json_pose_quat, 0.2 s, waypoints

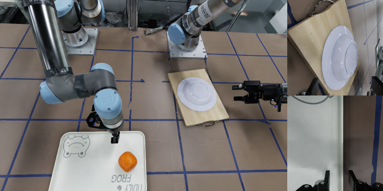R 619 -60 25, 0 0 -100, -100 -2 0, 35. L 450 502 107, -28 -78 -56, -18 -53 83, 88. Camera 814 17 710, -50 6 -87, 2 100 6
{"right": {"position": [0.619, -0.060, 0.025], "rotation": [0.001, 0.714, -0.700, 0.000], "gripper": 0.035}, "left": {"position": [0.450, 0.502, 0.107], "rotation": [0.462, 0.871, -0.147, -0.081], "gripper": 0.088}}

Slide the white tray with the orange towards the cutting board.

{"right": {"position": [0.617, -0.060, 0.020], "rotation": [0.002, 0.714, -0.700, 0.000]}, "left": {"gripper": 0.087}}
